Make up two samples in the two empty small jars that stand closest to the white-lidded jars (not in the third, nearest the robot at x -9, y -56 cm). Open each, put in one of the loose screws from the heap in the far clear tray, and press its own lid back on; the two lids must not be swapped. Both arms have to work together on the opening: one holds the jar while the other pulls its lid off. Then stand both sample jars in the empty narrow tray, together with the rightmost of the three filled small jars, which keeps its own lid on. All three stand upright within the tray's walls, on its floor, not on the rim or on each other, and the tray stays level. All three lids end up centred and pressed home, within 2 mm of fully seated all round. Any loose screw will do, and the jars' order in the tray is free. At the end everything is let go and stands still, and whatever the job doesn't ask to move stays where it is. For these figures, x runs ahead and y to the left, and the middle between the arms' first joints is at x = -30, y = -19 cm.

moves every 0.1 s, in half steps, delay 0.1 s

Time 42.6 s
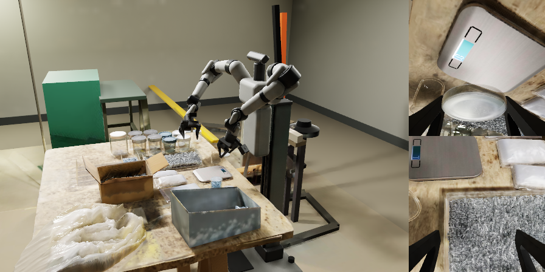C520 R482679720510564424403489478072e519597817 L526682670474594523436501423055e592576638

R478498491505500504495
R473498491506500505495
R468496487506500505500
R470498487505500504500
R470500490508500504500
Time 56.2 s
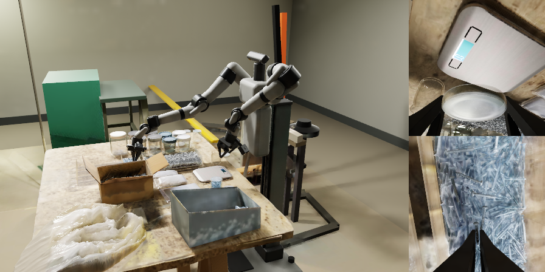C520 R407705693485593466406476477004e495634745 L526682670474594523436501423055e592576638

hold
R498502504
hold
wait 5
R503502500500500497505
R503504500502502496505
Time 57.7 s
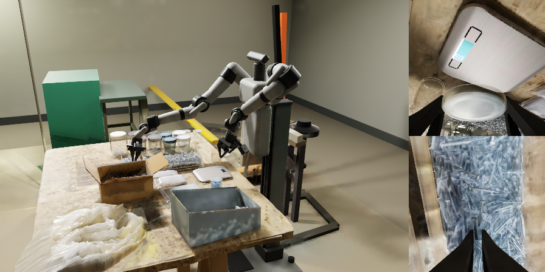C520 R406705694485593467405477479008e496634743 L526682670474594523436501423055e592576638

R506510498
R509512498499500498492
R509512498499500498492
R507512502
R503510510
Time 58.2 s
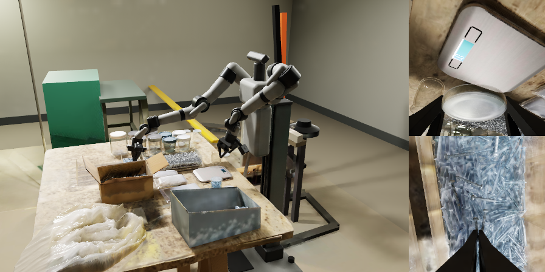C520 R407705692485593466405477477002e496635743 L526682670474594523436501423055e592576638

R498498511
R494482512
R494462512
R491446512
R491442514
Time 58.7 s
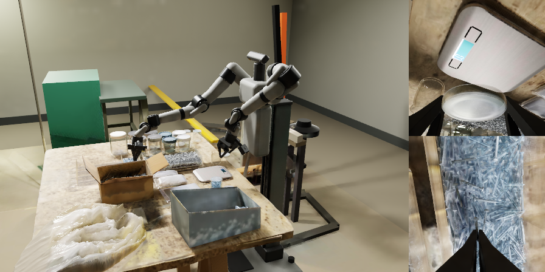C520 R408703692487593466405479478002e495635746 L526682670474594523436501423055e592576638

R495450516
R500476513e504516512
R500494507e504512502
R502506506
R504502499
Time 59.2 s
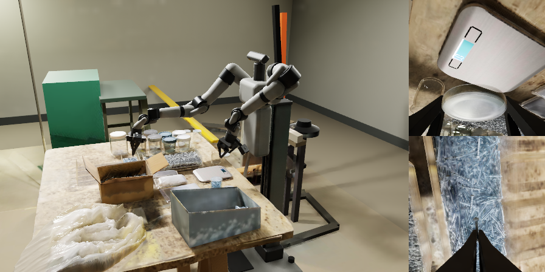C520 R406693694485593467405477479002e495638752 L526682670474594523436501423055e592576638

hold
hold
hold
hold
hold
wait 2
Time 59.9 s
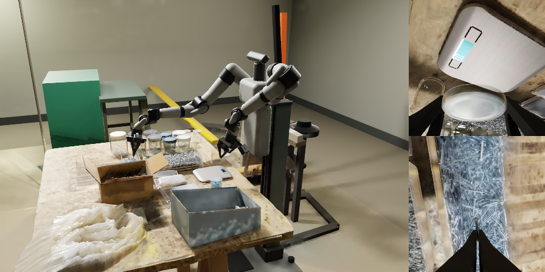C520 R407693693486593467405478478002e496639753 L526682670474594523436501423055e592576638

R517474510504492499499
R536448515506484498499
R550454520507482500499
R558476524507484500499
R570496522508484497499e506508574
R542504519505492496499e495486554
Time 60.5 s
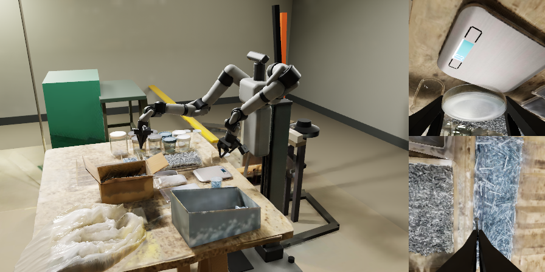C520 R420683695491595469409480464002e497644764 L526682670474594523436501423055e592576638

R533498523507492500499
R540484517505490504499
R568492511506484501499
R549510508505490496499e498476544
R542508516506492498499e494462545
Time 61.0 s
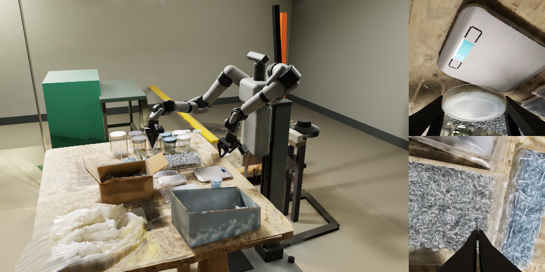C520 R434683697497596473413484453002e498644777 L526682670474594523436501423055e592576638

R541490521506490505499
R555480516504484505499
R539494508503490500499e497466530
R545506513506492498499e496458528
R546496518507488502499
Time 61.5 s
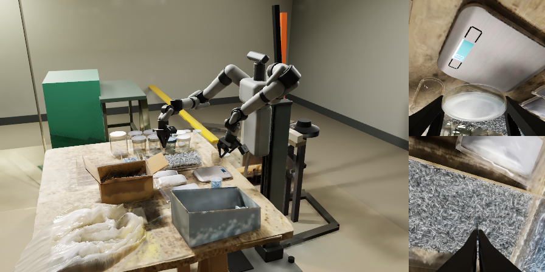C520 R447683699501597476418487444002e498638786 L526682670474594523436501423055e592576638

R557484512505484504499
R535490506504490502499
R542498509504490499499e498460517
R552496513506488501499e497450522
R560488512505484504499
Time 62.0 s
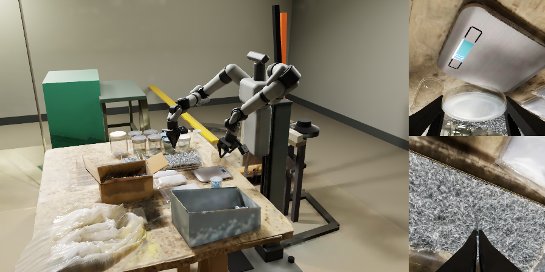C520 R463684702505598482425492434002e499631792 L526682670474594523436501423055e592576638

R531486504502490503499
R533492507504492502499
R551494511506488501499e501462512
R570494510506482501499e502454513
R529488505501490504499
